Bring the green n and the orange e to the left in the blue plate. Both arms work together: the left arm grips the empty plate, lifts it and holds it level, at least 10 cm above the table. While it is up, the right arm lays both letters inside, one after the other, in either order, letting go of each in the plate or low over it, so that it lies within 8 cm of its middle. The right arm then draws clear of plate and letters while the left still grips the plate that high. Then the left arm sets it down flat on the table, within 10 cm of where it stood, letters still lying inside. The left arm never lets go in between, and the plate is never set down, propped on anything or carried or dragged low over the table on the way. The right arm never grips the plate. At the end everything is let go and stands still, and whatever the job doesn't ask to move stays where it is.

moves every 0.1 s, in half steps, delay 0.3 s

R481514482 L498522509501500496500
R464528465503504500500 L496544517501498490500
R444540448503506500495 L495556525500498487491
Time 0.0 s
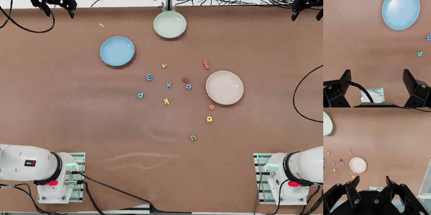C571 R631660394501599486600498498088e636589285 L400657400496600494600504492088e378589287

R432542435506508499495 L494562526500498484491
R428540424507508501495 L494558523500500484491
R447522435507506501500 L496538517500500487500
R449522434507506504500 L497534516502502488495
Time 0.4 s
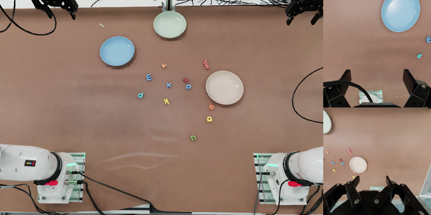C571 R627665391502599485600498497085e636588284 L400662402498600495600502493084e378590288

R449524434507508504500 L499534517503502487495
R440534429507510504500 L499540517502502486495
R448526441507508504500 L497534513502500488500
R445528438507508504493 L496538515502500488495
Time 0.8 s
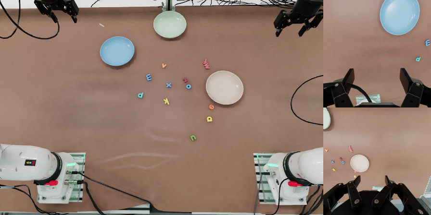C571 R619670383503599486600497496083e635587277 L399669405503600494600497494077e378590291

R442528436507508504493 L497540519502500486495
R436532431507510504494 L497544519503502484495
R449524442507508504500 L497534516502502488500
R449524439507508504500 L496536517502502488500
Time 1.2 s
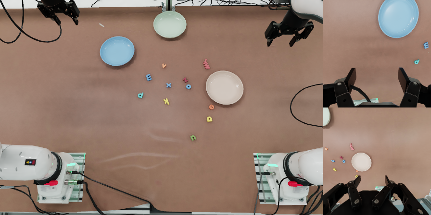C571 R611676376503599487600496493079e635586271 L398675407507600495600493495072e377591293

R446526437506508505500 L499536517503500487500
R438532430506510505500 L499542520503500484500
R451524443507508504500 L497534516502500488500
R449524442507508504493 L494536516502502488491
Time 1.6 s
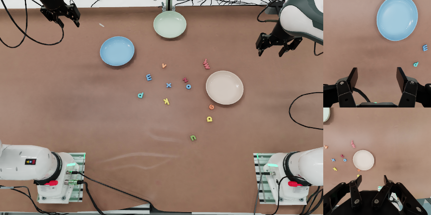C571 R604682369503599488600496491076e635586266 L398681409511599495599489495069e377592295

R448526438507510504493 L497538519503502487491
R440530432507510504494 L498542522503500484491
R454522443507508504500 L497534516502500488500
R452524442507508504500 L496536517502500488495
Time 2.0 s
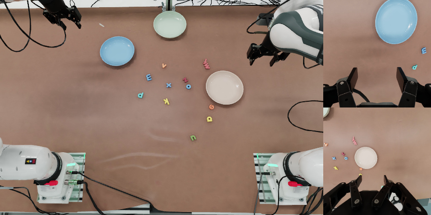C571 R596688362502599489599496489072e635586263 L397687412515599495599485496065e376593298

R449524439507510504500 L497538519503500487495
R443530434507510504500 L498542522503500484495
R452522445507508504500 L496534517503502487500
R452522445507508504493 L496536517502502488496
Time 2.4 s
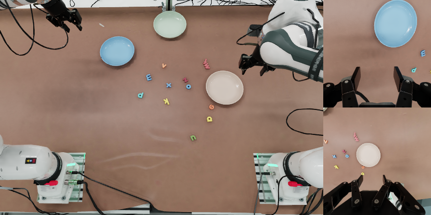C571 R588693355502599490599496486069e635586260 L397692414520598496598480497058e375595301

R451524443506510505493 L496536520503500487500
R445530435506510505494 L498540522503500487500
R457522446507508504500 L497532519502500488500
R455522444507508504500 L496534520502500488495
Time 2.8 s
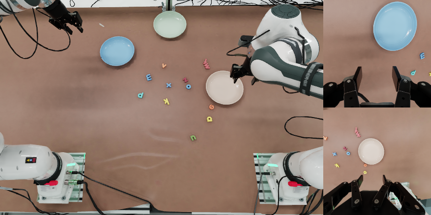C571 R581699348502600491599496484066e635586258 L396698416524597496597476497054e374596305

R451524443507510504500 L496536523503500487495
R445528438507510504500 L498538527504500485495
R457522448506508502500 L498530524505502488500
R454524449506508502493 L498532524503502487495
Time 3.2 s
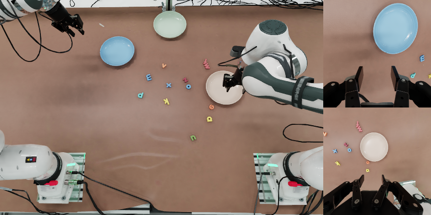C571 R573704340502600492598497482062e634586257 L395704418528596496596472498049e374598308

R450528448505510504493 L501534527503500487495
R441536443505510504493 L500538531504500485495
R452530452505508504500 L500528528505500488500
R447536451503508503500 L501532530503500487495
